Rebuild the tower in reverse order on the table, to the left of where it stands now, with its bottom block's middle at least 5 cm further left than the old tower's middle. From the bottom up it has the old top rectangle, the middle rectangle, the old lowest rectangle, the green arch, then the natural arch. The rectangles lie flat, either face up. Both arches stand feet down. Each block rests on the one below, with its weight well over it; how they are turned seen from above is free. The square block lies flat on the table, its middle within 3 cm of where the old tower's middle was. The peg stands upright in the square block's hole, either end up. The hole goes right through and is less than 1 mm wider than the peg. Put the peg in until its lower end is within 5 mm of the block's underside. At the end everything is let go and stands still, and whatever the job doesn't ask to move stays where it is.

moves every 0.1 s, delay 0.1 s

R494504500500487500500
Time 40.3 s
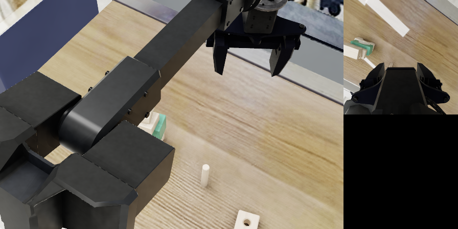C554 R521602341497600503400497501056

R487508500500473499500
R482511499500466498500
R478510500500463498500
R477510501500461498500
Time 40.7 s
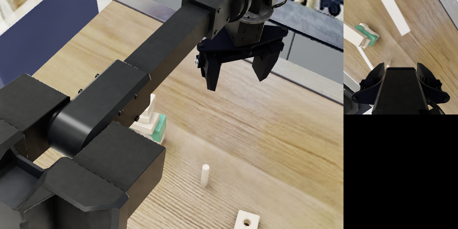C554 R518606341496600501404496471056

R477511501500461498500
R477511501501461498500
R478511500501461498500
R482510500500469497500
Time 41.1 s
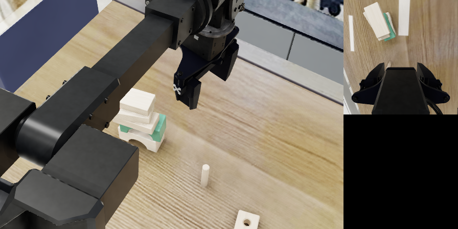C554 R508611340496600500440498420056

R486509500500477498500
R493510500501486498500
R499512499500496499500
R501508499
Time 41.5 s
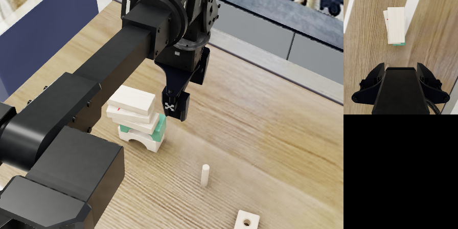C554 R503615340498600500463499407056

R501504500
R501502500
R501502500
hold
R501502500
hold
R493501503
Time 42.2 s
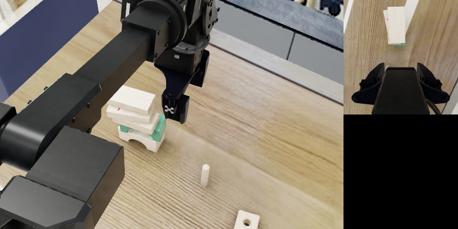C554 R503616340498600500463499407056

R484502505
R472502510
R463503512
R464504512500497499500
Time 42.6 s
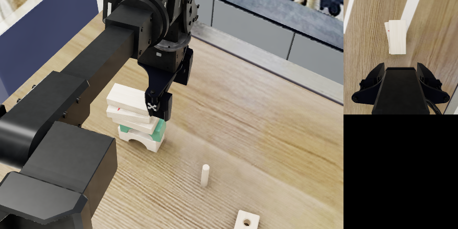C554 R497616342498600500463499407056

R468503510500497499500
R480507506
R488512504
R496514500
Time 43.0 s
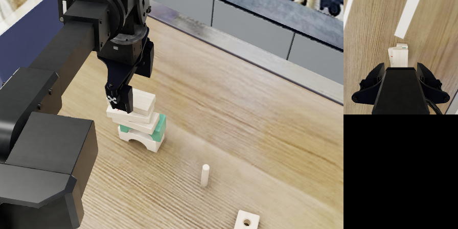C554 R486618345499600502466501406056

R500515499
R501509499
R501504500
R501503500
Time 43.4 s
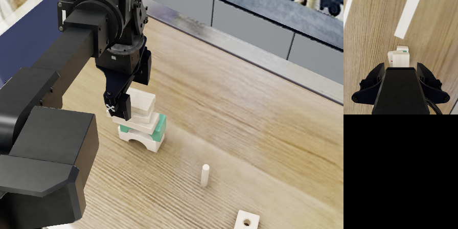C554 R486621345499600501466501406056

R501502500
R501502500
R501502500
R501502500
R501502500
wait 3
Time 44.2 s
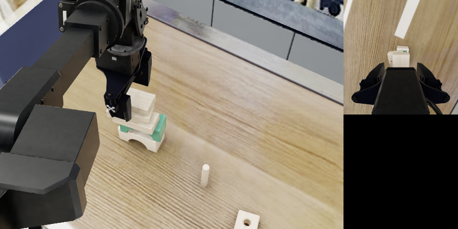C554 R486622345499600501466500406056

hold
R500500500500500500460
R500500500500500500460
R500500500500500500474
R500500500500500500490
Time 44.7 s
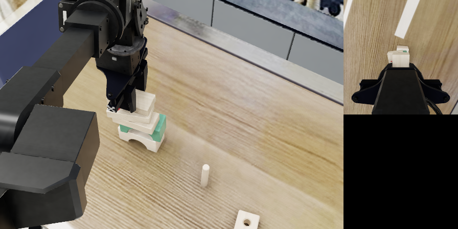C554 R486622345499600501466500406027

R500500500500500500490
R500500500500500500490
R496493501
R492486502
R477487506500503500490
R463488510501504500490
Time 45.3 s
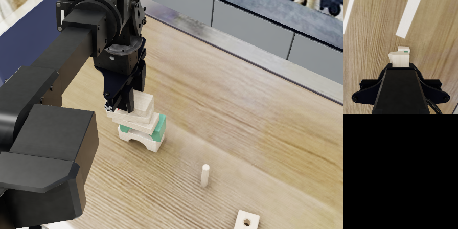C554 R484621345499600500463499407027

R458493511501502500490
R460497509500501500490
R469506507
R478516504499499500490
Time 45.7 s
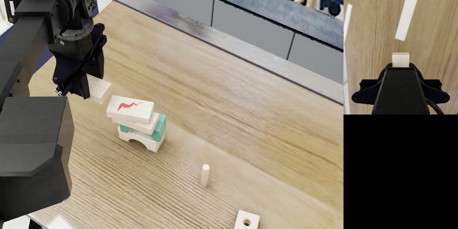C554 R471619348499600501457501410027

R488532502
R494545501
R498546497
R499540496
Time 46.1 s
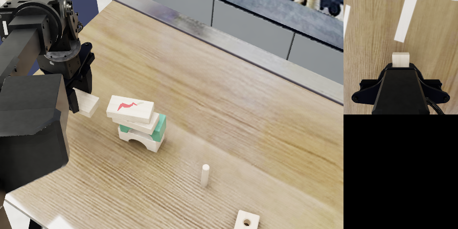C554 R467631350499600502457502410027

R499525498
R499517498
R500510499
R501507499
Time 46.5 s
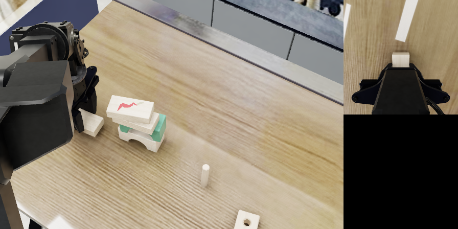C554 R467641349499600501457501410027

R500504499
R500502499
hold
hold
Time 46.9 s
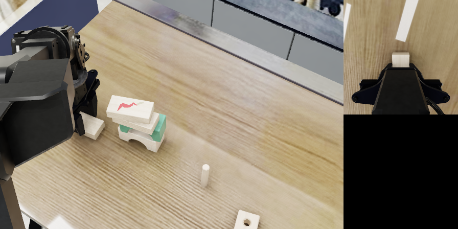C554 R467642349499600501457501410027

hold
R500501500500500500521
R500503499500500500520
R500501499500500501514
R500498499
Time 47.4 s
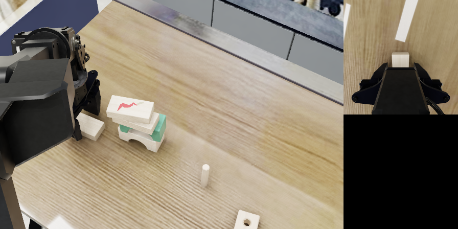C554 R467643349499600502457501410044

R500488500
R499480499
R499465500
R499452501
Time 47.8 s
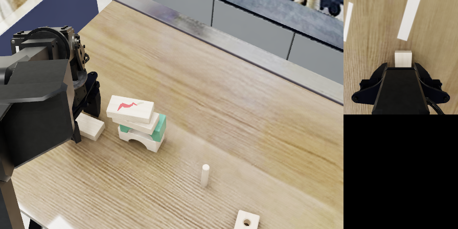C554 R467642348499600499457499410046

R510449501502497500500
R521453496502493500500
R533469491502490501500
R543484489503490501500
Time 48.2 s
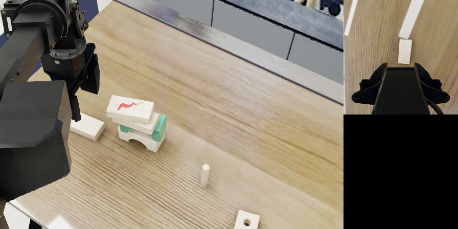C554 R470625347499600498466498406046

R540493488501493500500
R533496488500496500500
R520501492500498501500
R513507494500499501500
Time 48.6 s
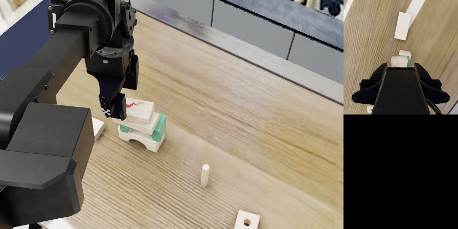C554 R484623344499600499477499403046

R505510497
R500510499
R498505499
R498502500
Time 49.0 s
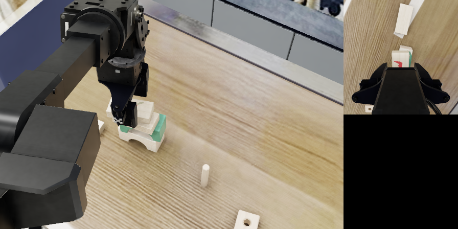C554 R486625343500600501478501402046

hold
hold
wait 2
R500500500500500500470
R500500500500500500470
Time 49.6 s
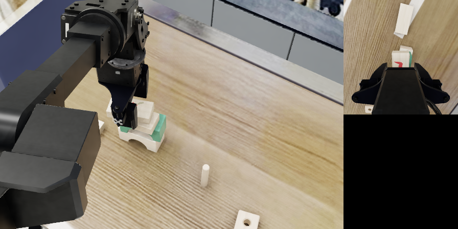C554 R486625343499600501478501402041

R500500500500500500482
R500500500500500500490
R500500500500500500490
R500500500500500500490
R495493502500501500490
R491486503500503500490
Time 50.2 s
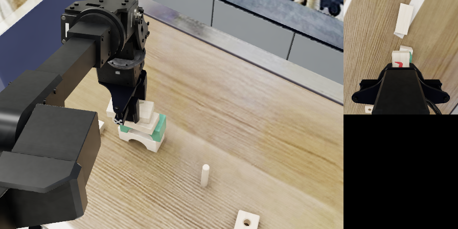C554 R486625343499600501478500402027

R476488509501508500490
R461492514501511500490
R456497516501509500490
R458500514500508500490
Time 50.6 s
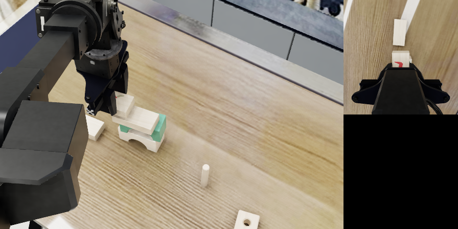C554 R478623346499600501463501407027

R470511509499505500490
R479519506499502500490
R490528503
R496534502
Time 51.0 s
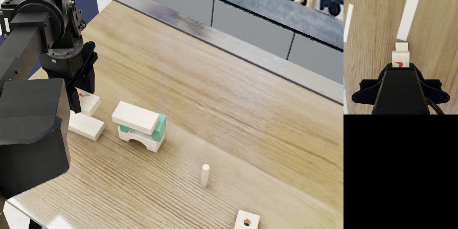C554 R467628349499600501456501410027

R499529499
R499520498
R499511500
R501507500
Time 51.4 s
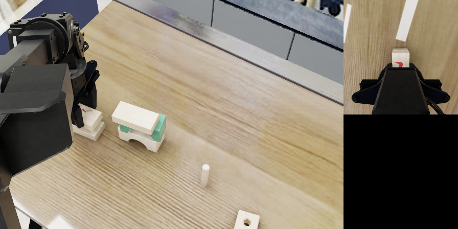C554 R467638349499600501456500410027

R500504499
hold
hold
hold
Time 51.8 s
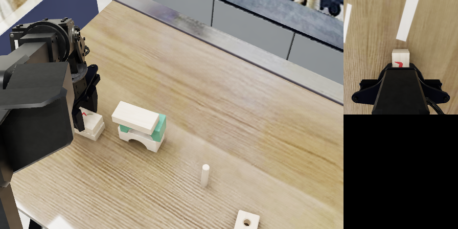C554 R467639349499600500456500410027

R500500500500500500520
R500501500500500500520
R500500500500500500514
R500498500
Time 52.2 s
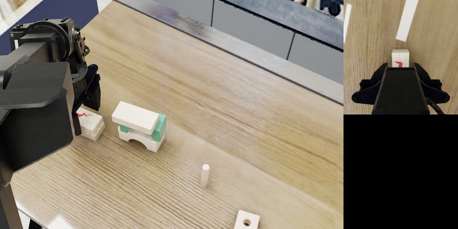C554 R467639349499600501456500410045

R500489500
R500481500
R501465500
R502452500
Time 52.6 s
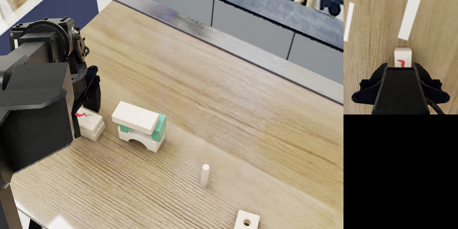C554 R467639348499600498456498410046

R518455498503499500500
R535465491503498500500
R544480486502499500500
R546490485501500500500
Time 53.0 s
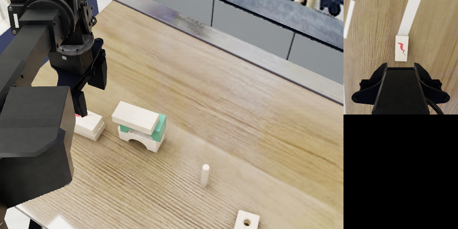C554 R474624347499600500461500408046

R536499486
R527501489
R516509493
R509516496
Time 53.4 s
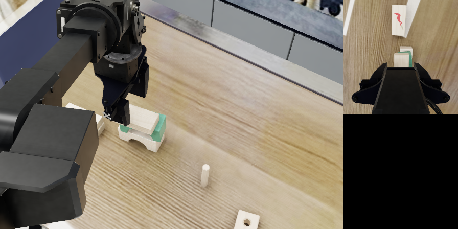C554 R486624343499600499461499408046

R503517498
R500513499
R500508499
R500503499
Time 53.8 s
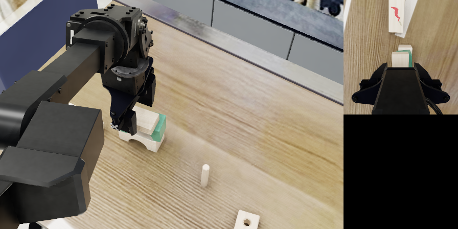C554 R487628342500600501460501408046

hold
hold
R500501500500499500471
R500501500500499500471
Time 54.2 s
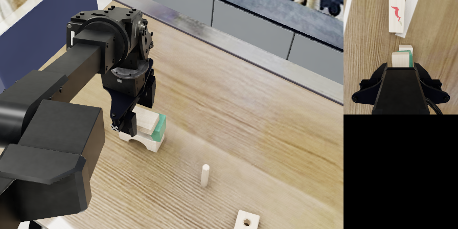C554 R487629342500600501460500408040

R500500500500499500482
R500500500500499501490
R500500500500500500490
R500500500500500500490
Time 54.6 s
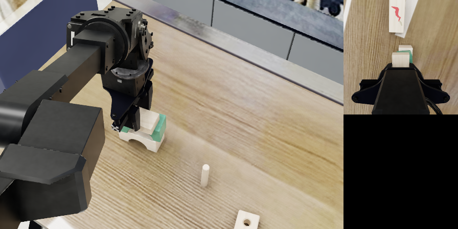C554 R487629342500600501461501408027

R496493501
R493486503
R477487510501501500490
R462491515500502500490
R454492517500500500490
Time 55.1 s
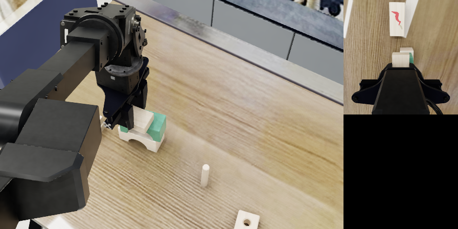C554 R483628343499600500457500410027

R456493516
R466500512
R474504508500499500490
R485515505
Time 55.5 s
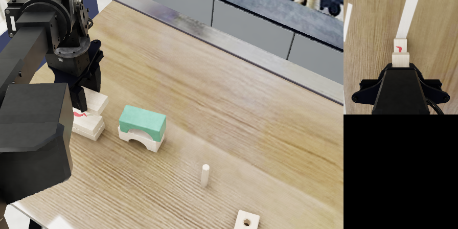C554 R469626348499600501456500410027

R492523503
R497521501
R498516499
R499510500
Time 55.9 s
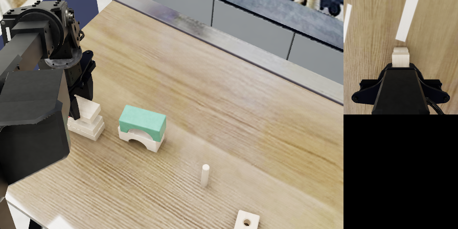C554 R466633349499600501457501410027

R500507500
R500504500
hold
hold
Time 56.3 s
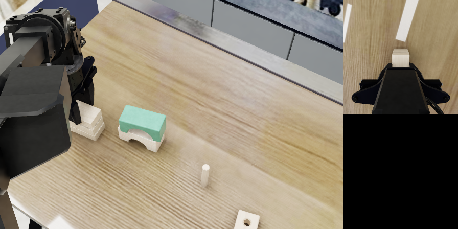C554 R466636349499600501457500410027

hold
hold
R500501500500500500520
R499502500500500500520
R500500500500500500514
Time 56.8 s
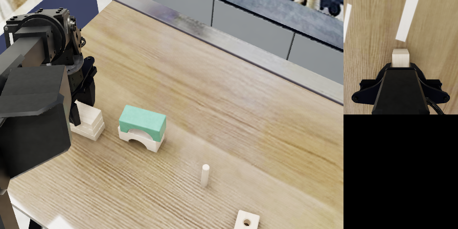C554 R466636350499600501457501410038

R500498500
R500490500
R501482499
R511474497500499500500
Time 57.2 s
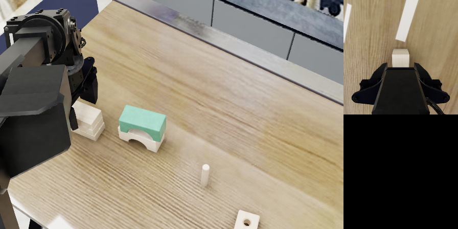C554 R466636349499600500457500410046

R521468495500497500500
R534474492502496500500
R546484490502497500500
R546490489501498500500
